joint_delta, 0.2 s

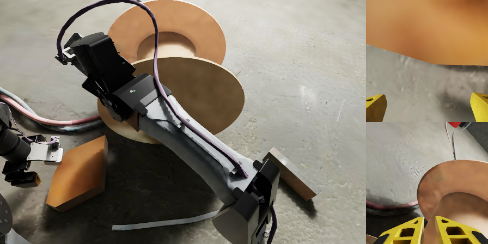R joints 47 114 120 -33 25 -27, 436 135 359, 86 31 -40, 50 -66 56, 11. L joints 26 103 78 -68 7 111, 292 352 100, 1 -13 -99, -100 -9 0, 80. Camera -2 -7 745, 57 -9 -81, -5 -100 7

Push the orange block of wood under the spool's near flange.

R495509490461506507499 L500503504491500500500
